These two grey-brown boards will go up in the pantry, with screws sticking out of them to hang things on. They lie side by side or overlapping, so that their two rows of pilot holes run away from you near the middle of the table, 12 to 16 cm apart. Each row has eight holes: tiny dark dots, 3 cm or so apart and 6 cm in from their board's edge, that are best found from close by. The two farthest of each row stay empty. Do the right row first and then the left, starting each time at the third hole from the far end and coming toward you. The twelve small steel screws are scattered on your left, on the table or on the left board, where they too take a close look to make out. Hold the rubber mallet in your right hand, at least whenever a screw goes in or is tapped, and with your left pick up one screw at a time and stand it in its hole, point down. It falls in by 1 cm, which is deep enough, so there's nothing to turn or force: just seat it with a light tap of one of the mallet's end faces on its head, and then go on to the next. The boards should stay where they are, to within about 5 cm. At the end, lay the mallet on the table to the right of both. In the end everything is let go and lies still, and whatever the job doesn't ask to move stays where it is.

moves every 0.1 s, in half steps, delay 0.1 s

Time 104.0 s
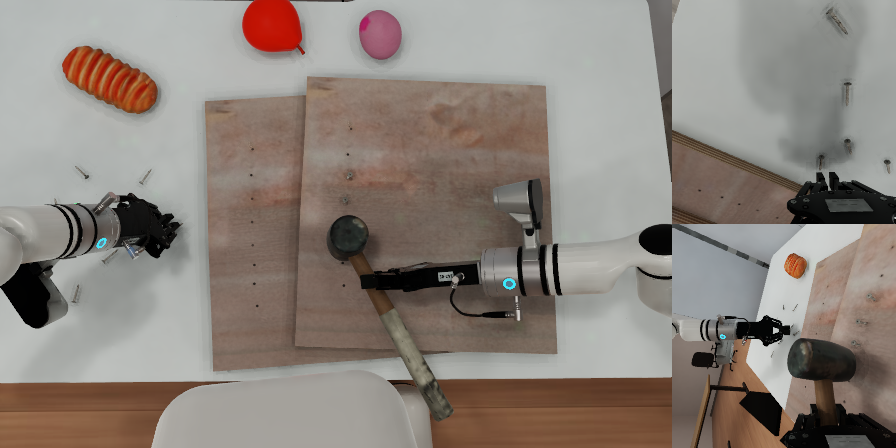C578 R514697276411546498544586527024e597623239 L449714297534590526439500580010e393618236

R506518501501502494490
R500500500500500500490
R500500500
hold
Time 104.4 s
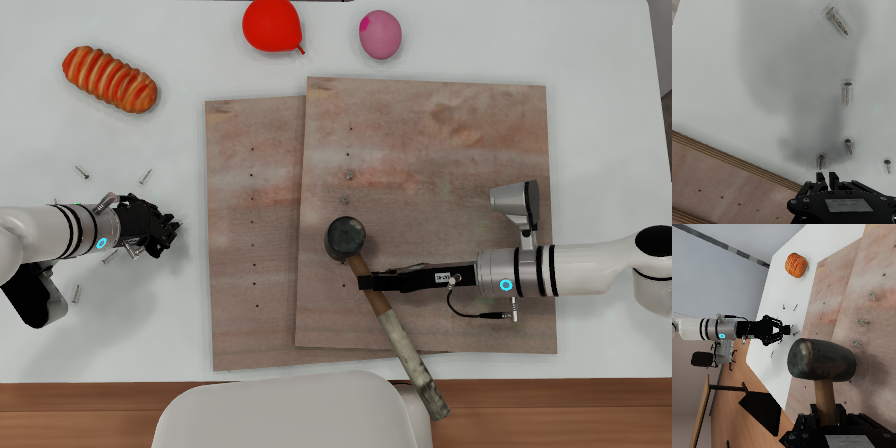C578 R514697276411546498543586528024e597623239 L449714297534590525439500580010e393618236

hold
R502490502500500502490
R504478502499500506490
R504480504
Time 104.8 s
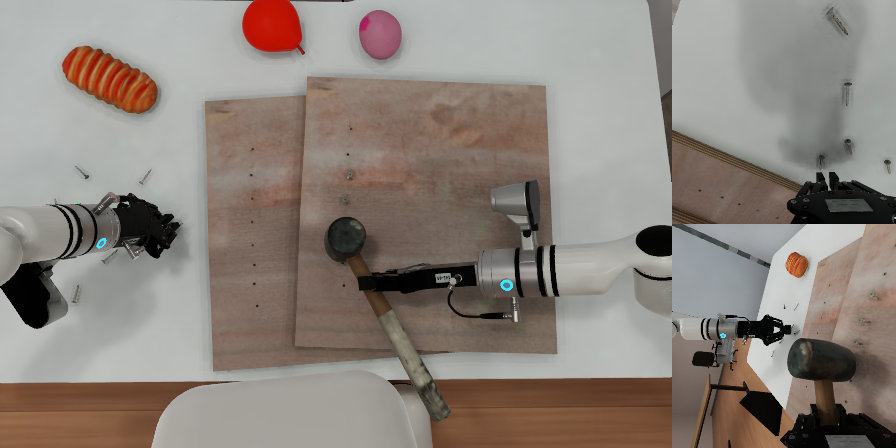C578 R513696275411545498542586528024e597623239 L449714297534590525439501580010e393618236

R502494502
hold
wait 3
R506492499500498498490 L500508500
R511484493 L502518500500498500500
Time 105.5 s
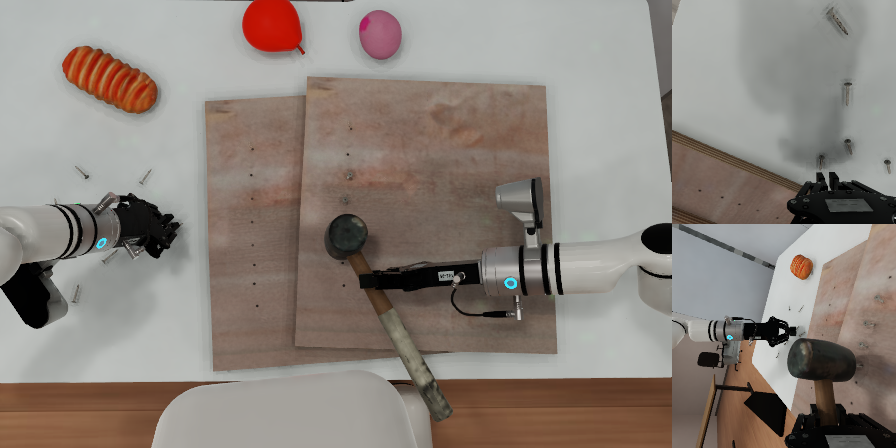C578 R514694276410543497541587527024e598622239 L449714297534590525439500580010e393618236

R531482475500494498490 L502522500
R551484457500492498490 L502522500
R573492439498492498490 L500518500
R584498426498492498490 L502514498
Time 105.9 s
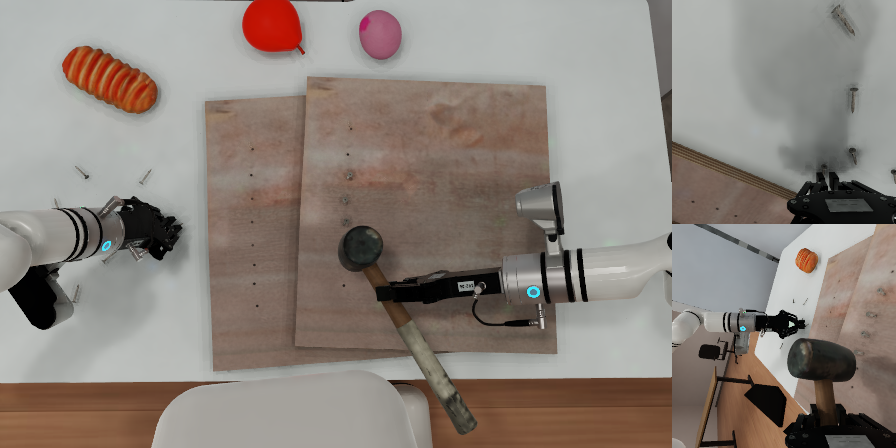C578 R520691270410544494540587530024e603619236 L449718297534591526439500579010e394620236

R580504432498494498490 L500510498
R568504443496494498490 L500506498
R538502468 L498508496500498502491
R513502487 L496508496500498502491
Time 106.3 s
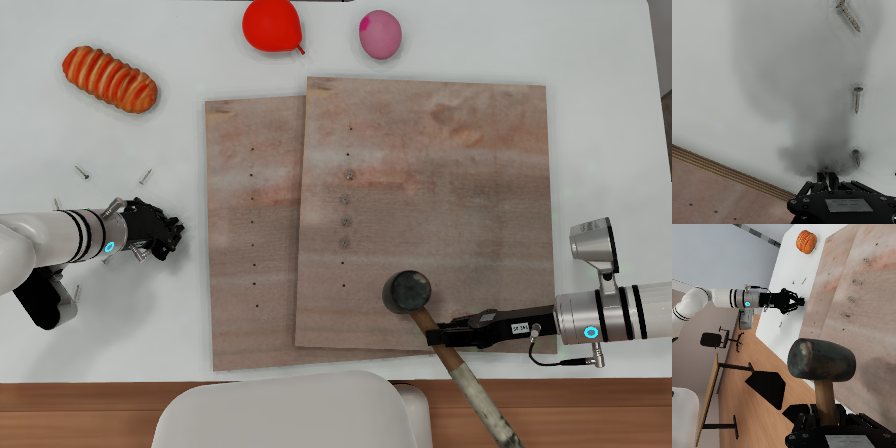C578 R534691258411545489540586531024e607616231 L450719297534590526439500579006e395621235

L494506497
L494504497
L494504497
L494504497
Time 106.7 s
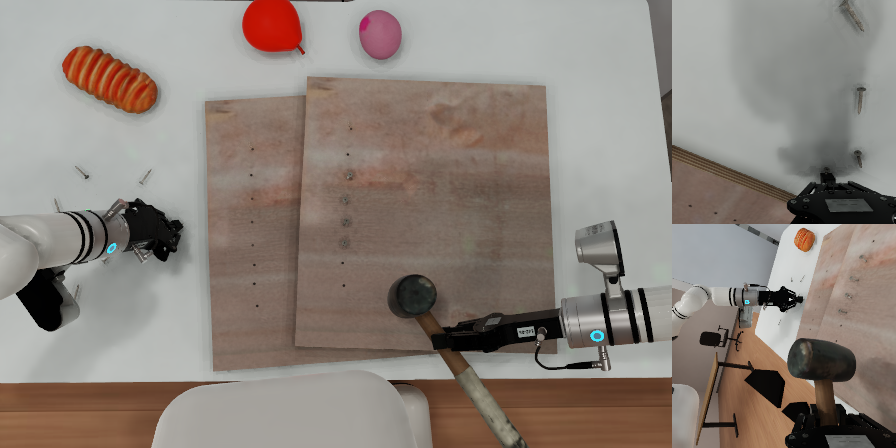C578 R535691257411545488540586531024e608615230 L450720297534590526438500579002e395621235

L494504497
L494504497
L494504497
L494504497
L494496497
L494486497
L496480500500500498500
L496480502
L504470496499498486500
